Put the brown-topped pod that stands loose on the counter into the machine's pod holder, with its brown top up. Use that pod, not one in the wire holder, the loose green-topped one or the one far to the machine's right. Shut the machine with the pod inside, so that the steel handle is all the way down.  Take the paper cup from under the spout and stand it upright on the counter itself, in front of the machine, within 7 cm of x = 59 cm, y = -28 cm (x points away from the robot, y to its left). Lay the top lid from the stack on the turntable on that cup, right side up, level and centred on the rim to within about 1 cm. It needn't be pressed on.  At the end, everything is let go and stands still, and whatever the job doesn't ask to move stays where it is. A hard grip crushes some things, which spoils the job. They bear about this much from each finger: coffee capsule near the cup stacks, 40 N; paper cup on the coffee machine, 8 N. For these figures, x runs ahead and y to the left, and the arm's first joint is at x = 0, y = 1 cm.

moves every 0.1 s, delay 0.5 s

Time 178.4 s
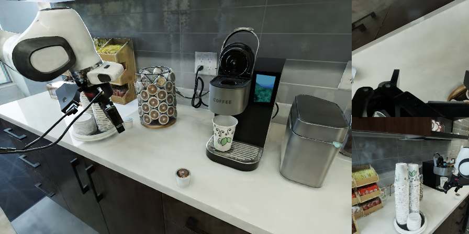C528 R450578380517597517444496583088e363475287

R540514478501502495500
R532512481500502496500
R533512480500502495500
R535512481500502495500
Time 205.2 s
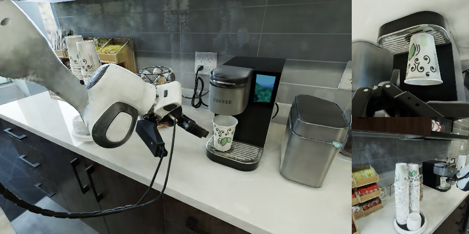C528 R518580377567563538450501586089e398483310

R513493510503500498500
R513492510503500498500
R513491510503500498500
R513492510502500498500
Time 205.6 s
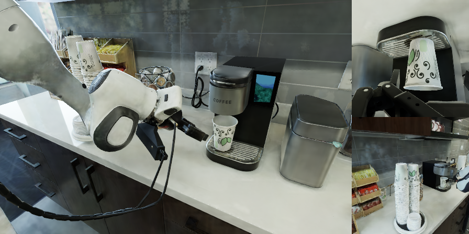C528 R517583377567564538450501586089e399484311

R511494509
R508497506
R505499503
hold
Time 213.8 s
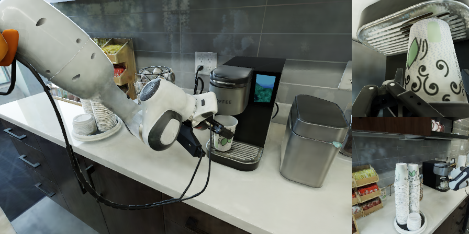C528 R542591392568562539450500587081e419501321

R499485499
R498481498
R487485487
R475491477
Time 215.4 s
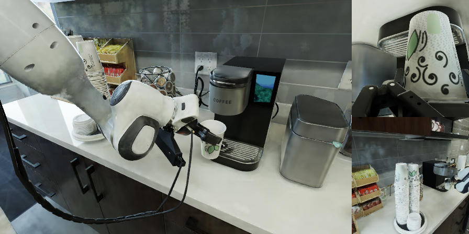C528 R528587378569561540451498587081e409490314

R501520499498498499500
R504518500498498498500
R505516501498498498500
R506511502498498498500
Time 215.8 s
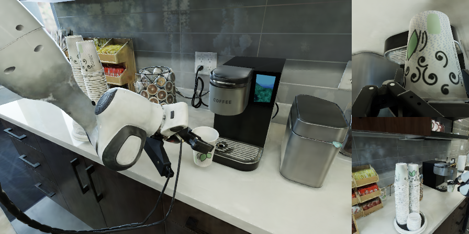C528 R521590372568562539452498588081e407488312

R506510502
R506509503
R507509503
R507510503
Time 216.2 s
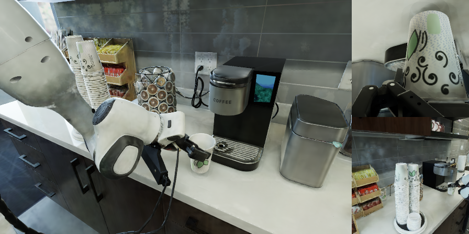C528 R519596371568562539451498587081e409490313

R507509503
R508507503
R508504503
R508502504
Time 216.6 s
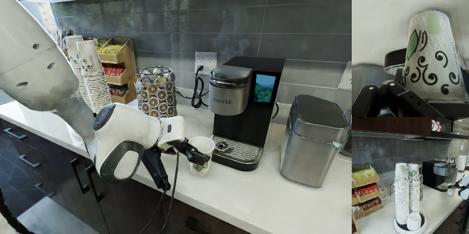C528 R519599371567562540451498587081e410491314

R509501504
R509501504
R508501504
R505502503
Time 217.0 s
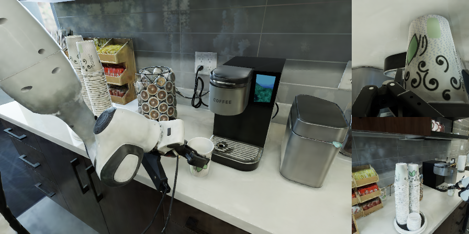C528 R519601371567562540450498587081e411492314

R502502502
hold
hold
hold
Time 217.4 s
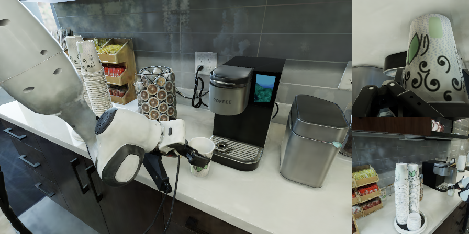C528 R520601371568562540450499587081e412493315

hold
hold
R499499500500500500508
R499499500500500500508
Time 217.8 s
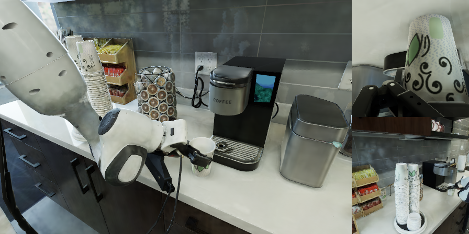C528 R521602372568562539450500586081e413494315

R499499500500500500506
hold
hold
hold
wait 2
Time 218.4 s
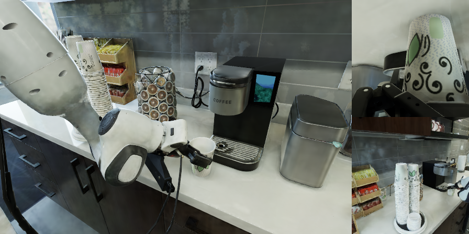C528 R521601372568562539450500586089e413494315

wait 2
R487499492497502507500
R474498485493504513500
R462495477491506519500
R453488473489507521500
R458486476492506517500
R455483484492505517500
R452484491491504518500
R460488494493503516500
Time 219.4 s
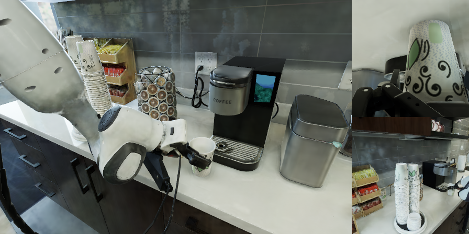C528 R519603370565567536451500587089e410491314

R462486505494501514500
R464486512494499512500
R463485518494498512500
R473487515495498510500
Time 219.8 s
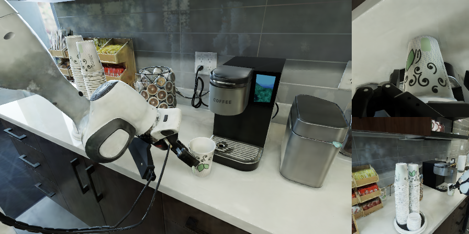C528 R508599366554579527455500589089e398483309

R473487517495498508500
R471488518495498508500
R466488521495497508500
R474490515496498506500
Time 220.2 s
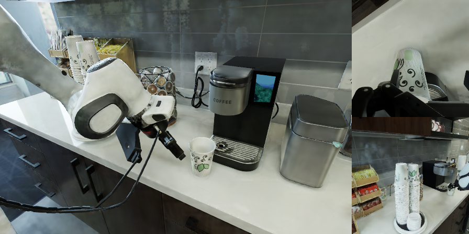C528 R497595370543587523454500589089e389479305

R472491513497498505500
R468493512497498504500
R462494514497498504500
R468495510498499503500
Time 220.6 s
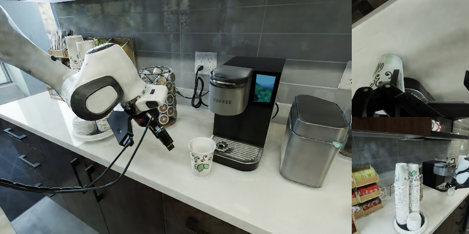C528 R488592377535591521449500586089e385478303

R465496508498498502500
R463496506498498501500
R458497508498497501500
R466497504498498500500
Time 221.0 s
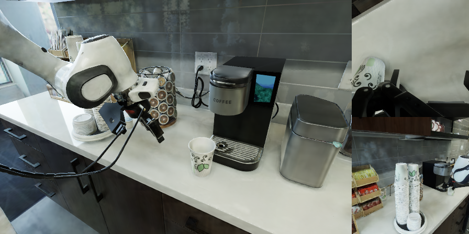C528 R479589383530593521445499583089e382477302

R465497504497498500500
R464496504497498500500
R460496507497497500500
R468496504497498499500
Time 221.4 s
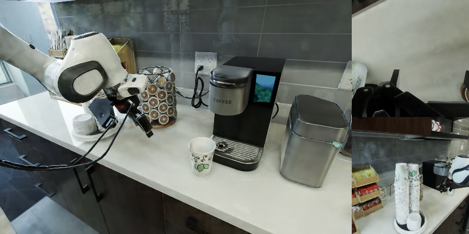C528 R468588389528593522441498581089e379476301

R467496504497498499500
R466497505497498499500
R461497508498497499500
R469497505
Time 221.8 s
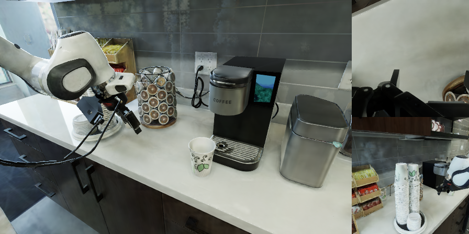C528 R457588394526594524437498577089e375475299

R468497505498498499500
R467497506497498499500
R462497508497497499500
R470497505497499499500
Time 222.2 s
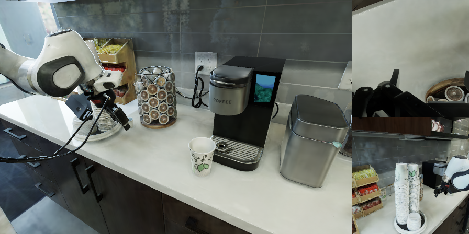C528 R446587399525594525433498574089e372475297

R470497506498498499500
R469496506498498499500
R464496509497497499500
R471497506497499499500
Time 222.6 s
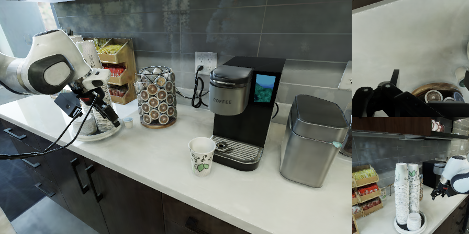C528 R435587404523594527429498570089e370475296

R470497507497499499500
R469496508498498498500
R465496511498497498500
R473496508498499498500
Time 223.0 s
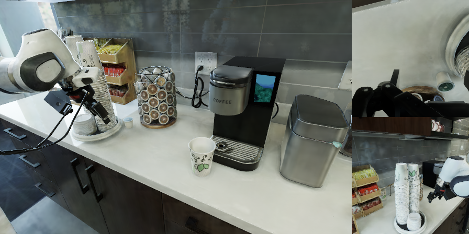C528 R424586409521594528425497566089e368475295

R473496509498499498500
R472495511497498498500
R467495515497497498500
R475495512497499498500
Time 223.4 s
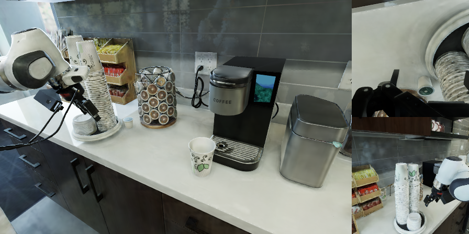C528 R412586413520594529422497563089e366475295

R476499516498499498500
R480502518498500498500
R481504520498500498500
R486505519497500499500
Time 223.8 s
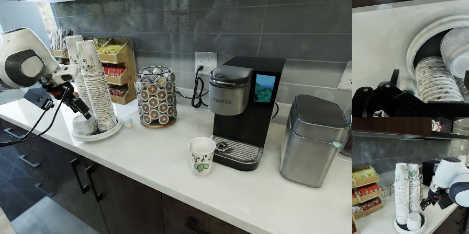C528 R401585417518594530419497559089e365475295

R492507519
R498508518497502499500
R501509517498502499500
R502509516498503498500
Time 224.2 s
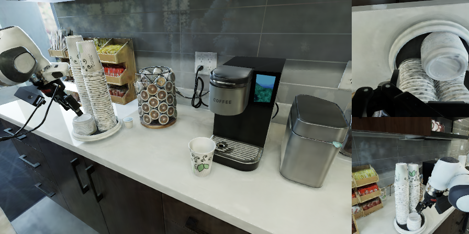C528 R391584421518593531417498555089e364475296

R503508515498503498500
R503507514498503498500
R503506514498502499500
R504506513499502499500
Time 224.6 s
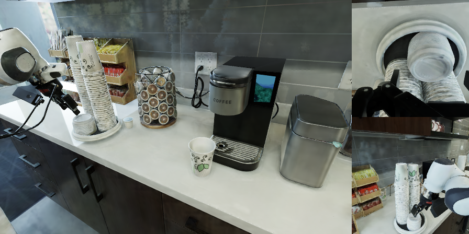C528 R387586425517594531416498554089e365475300

R505505511499503498500
R506504509499503498500
R506502507499503498500
R507501505499502498500
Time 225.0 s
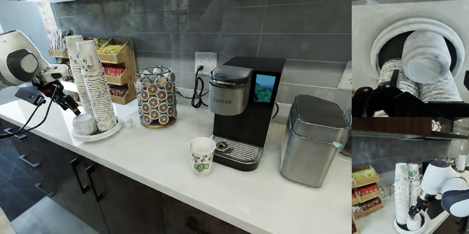C528 R385588428517594530416498554089e366476304

R507501505499502498500
R507501504499502498500
R507501503499502499500
R506501502
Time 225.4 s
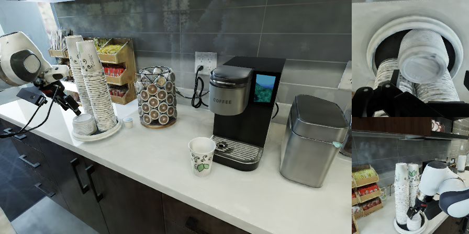C528 R385589430517594530416498554089e367476306

R505501501
R504500500
hold
hold
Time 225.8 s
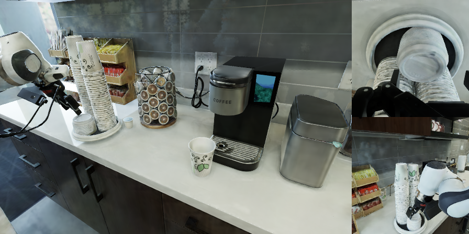C528 R385589431518594530416499554089e368476307

hold
hold
hold
hold
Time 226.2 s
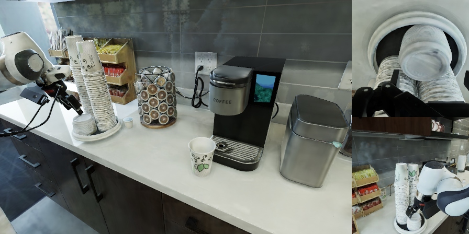C528 R386589432519594529417499555089e369477308

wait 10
R502504503
R505509507
R509514511
R511518515
R510516516
R507517516
R504516515
R502516514
R502513513
R502512513
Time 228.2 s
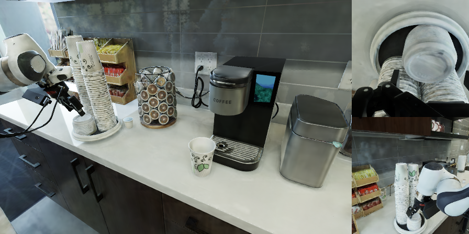C528 R388591432519594528416501555089e369477310

R502512512
R502513512
R502514512
R502512512
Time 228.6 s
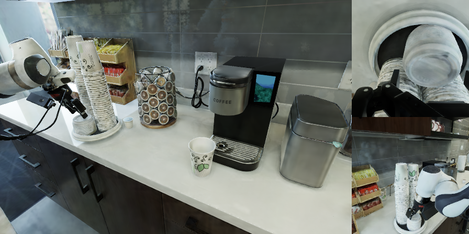C528 R389595433519594527416501555089e371478313

R502510511
R502507511
R501505511
R501504511
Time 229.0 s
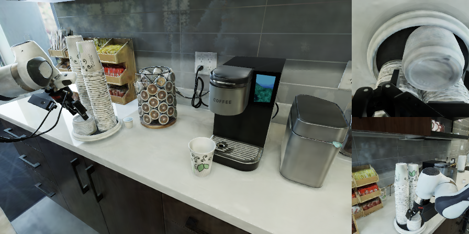C528 R389597433519594527416502555089e372478315

R501504510
R501505509
R501504506
R500502504
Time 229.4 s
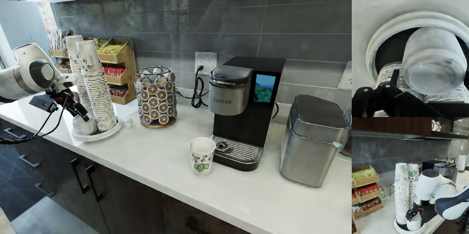C528 R390599433519594527416501555089e373479316

hold
hold
R499498499
R499499498
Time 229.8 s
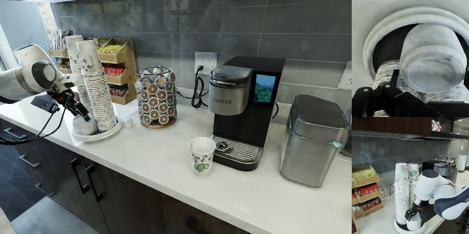C528 R390599435519594529417500555089e373479317

R499499498
R499499498
R499499498
R499499498
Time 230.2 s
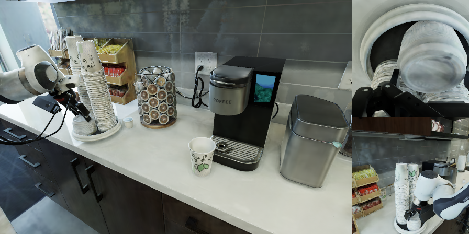C528 R390600437518594529417499555089e374480318

R499499498
R499499498
R499499498
R500499498
R500499498
R501499498
R501500497
R500500497
R500501497
R501500498
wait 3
R500500500499500500480
R500500500499500500480
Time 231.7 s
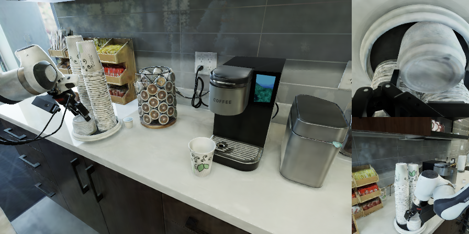C528 R390600436518594529417499555089e374480318

R500500500499500500482
R500501500499500500491
R500500500499500500491
R499500501500500500491
hold
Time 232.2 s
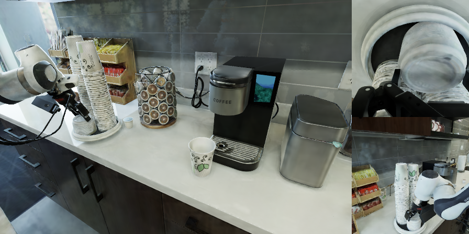C528 R390599436519594529417499555082e374479318

hold
hold
hold
hold
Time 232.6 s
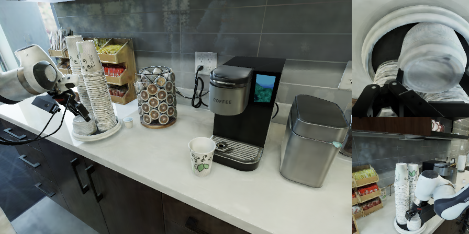C528 R390600436519594529417500555077e374479318

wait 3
R500487499
R499474498
R494464484
R488459470
R491465456
R497473446
R504482447
R517490451
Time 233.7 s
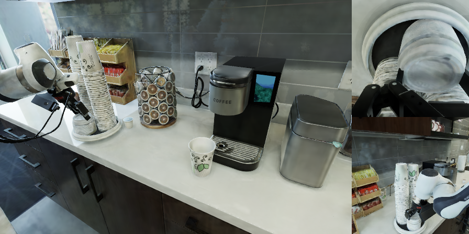C528 R390596436519594529417499556077e372479316

R528494456499500500490
R535498460
R540499466500501500490
R543499471500502500490
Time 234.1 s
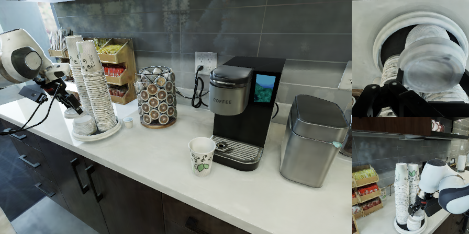C528 R388586428519594529417499556077e367476304

R545499474
R547499478501502500490
R548499480501503500490
R548499481501503500490
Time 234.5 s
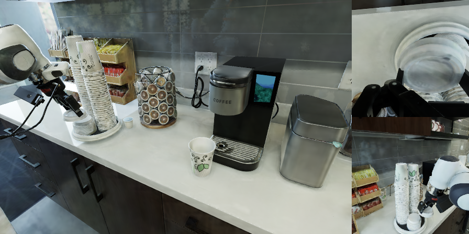C528 R396583417520594528418500557077e364475294

R535499487
R535499488501502500490
R538498489
R545497489501502500490
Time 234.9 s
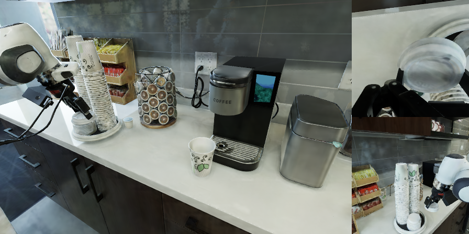C528 R409583410520594527420500560077e364475290

R537498492
R539498493501502500490
R541500493501502500490
R547501492501503500490
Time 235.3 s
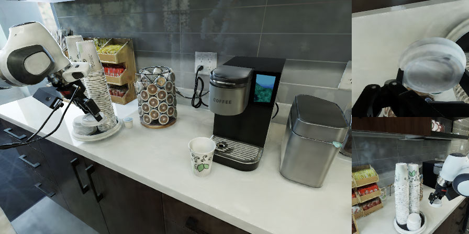C528 R420582405521594525422501563077e365475290

R539502495
R541502495500502500490
R543502495500502500490
R549501493501503500490
